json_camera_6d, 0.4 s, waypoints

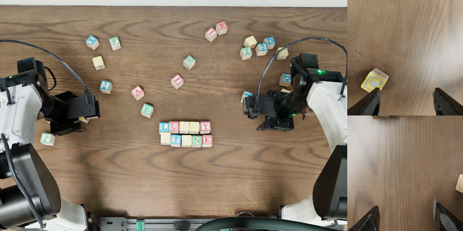R 243 12 850, -36 32 88, 0 -94 34, 49. L -257 16 842, 31 27 91, 19 92 -34, 49. Camera 911, 2 -33 -94
{"right": {"position": [0.243, 0.012, 0.850], "rotation": [-0.932, -0.121, -0.342, -0.003, -0.941, 0.339], "gripper": 0.049}, "left": {"position": [-0.257, 0.016, 0.842], "rotation": [0.931, -0.276, -0.238, 0.188, 0.923, -0.336], "gripper": 0.049}}

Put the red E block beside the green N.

{"right": {"position": [0.246, 0.012, 0.849], "rotation": [-0.932, -0.121, -0.343, -0.001, -0.942, 0.335], "gripper": 0.050}, "left": {"position": [-0.258, 0.016, 0.842], "rotation": [0.931, -0.272, -0.244, 0.181, 0.924, -0.338], "gripper": 0.050}}
